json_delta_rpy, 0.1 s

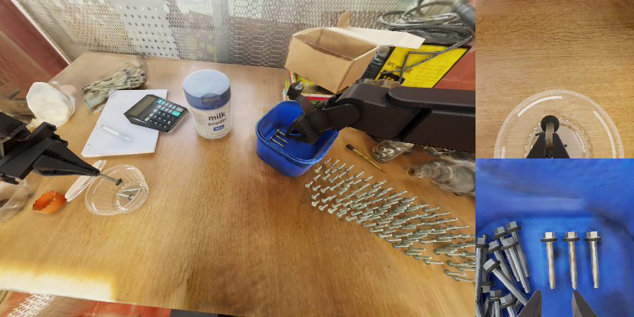R 522 -118 74, 32 39 -86, 78 -63 1, 20. L 334 325 139, -5 -75 -65, -100 7 0, 4. Base. Camera 218 26 410, 52 2 -85, 6 -100 1

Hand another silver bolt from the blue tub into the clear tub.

{"right": {"position": {"x": -1.7, "y": 0.1, "z": -3.5}, "rotation": {"roll": -0.1, "pitch": 0.4, "yaw": 0.0}}, "left": {"position": {"x": -1.6, "y": 3.4, "z": -0.8}, "rotation": {"roll": 0.4, "pitch": 0.1, "yaw": -0.2}, "grip": 0.00}}
